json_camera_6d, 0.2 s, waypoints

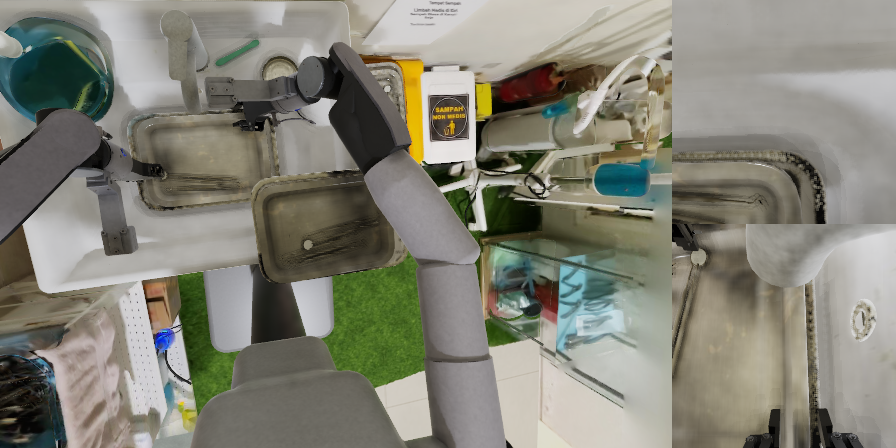R -207 -230 732, -73 1 69, -10 -99 -9, 28. L -388 -97 718, -14 2 99, -98 11 -14, 29. Camera 738, 22 16 -96
{"right": {"position": [-0.207, -0.230, 0.732], "rotation": [-0.679, 0.136, -0.722, -0.103, -0.991, -0.090], "gripper": 0.028}, "left": {"position": [-0.388, -0.097, 0.718], "rotation": [0.114, 0.994, 0.000, -0.983, 0.112, -0.144], "gripper": 0.029}}

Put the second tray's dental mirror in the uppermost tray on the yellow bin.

{"right": {"position": [-0.205, -0.228, 0.735], "rotation": [-0.681, 0.130, -0.721, -0.101, -0.991, -0.084], "gripper": 0.029}, "left": {"position": [-0.390, -0.097, 0.719], "rotation": [0.113, 0.994, 0.001, -0.983, 0.112, -0.145], "gripper": 0.030}}
